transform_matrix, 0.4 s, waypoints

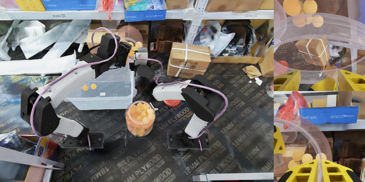R 362 -18 424, 100 3 9, 3 -100 -1, 3. L 358 42 427, 74 -42 -53, 42 -33 85, 47. Camera -197 -12 1011, 50 1 -86, 1 -100 0
right matrix: -0.091 0.033 0.995 0.362 -0.009 -0.999 0.032 -0.018 0.996 -0.007 0.091 0.424; gripper: 0.003
left matrix: 0.526 0.420 0.740 0.358 0.848 -0.326 -0.418 0.042 0.065 0.847 -0.527 0.427; gripper: 0.047

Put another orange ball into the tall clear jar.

right matrix: -0.091 0.032 0.995 0.362 -0.009 -0.999 0.031 -0.018 0.996 -0.007 0.091 0.424; gripper: 0.000
left matrix: 0.530 0.436 0.727 0.316 0.845 -0.348 -0.407 0.076 0.075 0.830 -0.553 0.444
